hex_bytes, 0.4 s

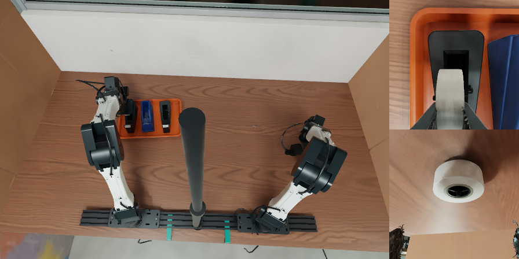R 531 949 346, 50 84 -21, 38 1 92, 85. L -320 925 594, -3 92 39, 100 1 5, 19. Camera 1025, 1 88 47, 100 -1 0

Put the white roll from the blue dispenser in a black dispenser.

80080080080080080014A7FC7FE7F7800800800FFF
